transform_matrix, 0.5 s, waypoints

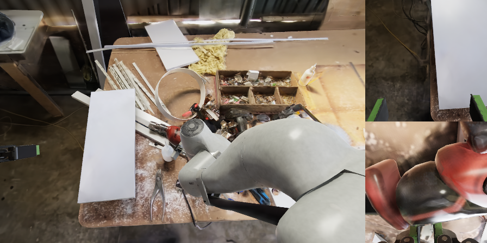R 364 -138 14, -13 -18 -97, 85 -53 -2, 17. L 348 367 381, 46 0 -89, 2 -100 1, 88. Camera 132 -32 886, 48 -2 -88, -5 -100 0
right matrix: 0.509 0.850 -0.134 0.364 0.830 -0.526 -0.185 -0.138 -0.228 -0.017 -0.974 0.014; gripper: 0.017
left matrix: 0.888 0.021 0.459 0.348 0.023 -1.000 0.002 0.367 0.459 0.009 -0.889 0.381; gripper: 0.088

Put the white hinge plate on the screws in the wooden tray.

right matrix: 0.260 0.963 -0.075 0.445 0.939 -0.271 -0.213 -0.190 -0.226 -0.015 -0.974 0.152; gripper: 0.000
